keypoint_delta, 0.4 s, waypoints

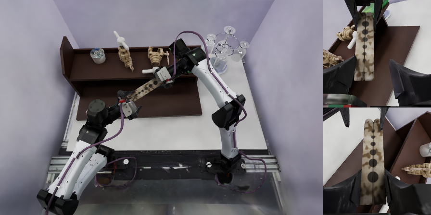R -24 683 481, -83 48 -29, -53 -52 67, 44. L -102 693 399, 79 9 61, 50 48 -72, 68. Camera 971, 1 89 46, 100 -2 0

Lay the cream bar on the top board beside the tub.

R503502490479468515525516458 L514499514500496508488490508
